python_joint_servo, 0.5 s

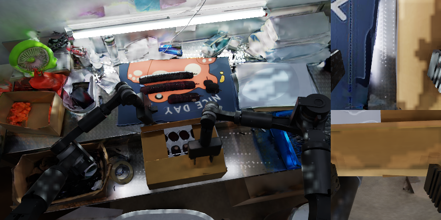R joints -5 76 -12 -86 100 83 63, 362 -186 215, -27 -2 -96, 12 -99 -1, 73. L joints -140 -93 145 -71 -56 85 24, 585 45 232, -7 -42 -90, -98 -13 14, 73. Camera 53 -19 1314, 47 0 -88, -2 -100 -2
right.servo_j([-0.090, 1.325, -0.206, -1.499, 1.751, 1.450, 1.101])
right.gripper.move(0.073)
left.servo_j([-2.438, -1.631, 2.539, -1.246, -0.979, 1.485, 0.425])
left.gripper.move(0.073)

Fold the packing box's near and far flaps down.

right.servo_j([-0.120, 1.345, -0.211, -1.425, 1.732, 1.443, 1.051])
right.gripper.move(0.072)
left.servo_j([-2.365, -1.618, 2.547, -1.366, -0.921, 1.517, 0.358])
left.gripper.move(0.072)
